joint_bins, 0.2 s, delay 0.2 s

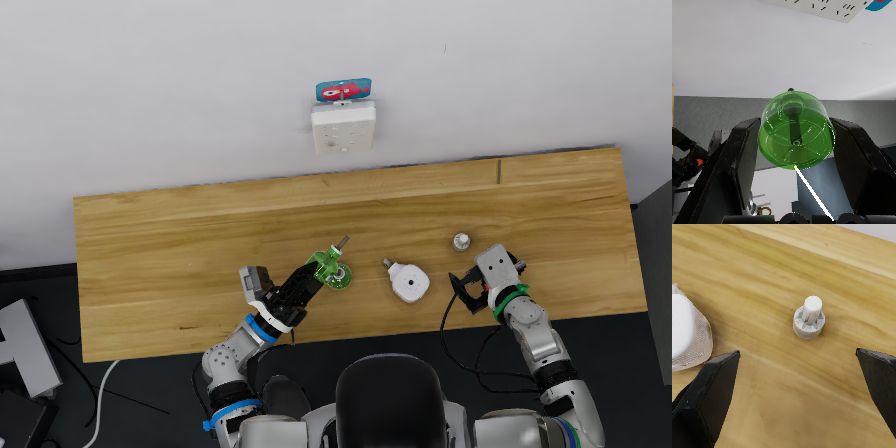R joints -6 -39 17 3 28 23 16, 283 -169 49, 65 40 -64, 51 -86 -1, 79. L joints -7 13 16 10 -90 66 -37, 254 89 203, 67 -67 32, -10 34 94, 44. Camera 28 64 1481, 22 0 -97, -2 -100 0

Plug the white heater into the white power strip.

140 131 135 128 117 106 131 255 128 128 128 128 128 128 128 0
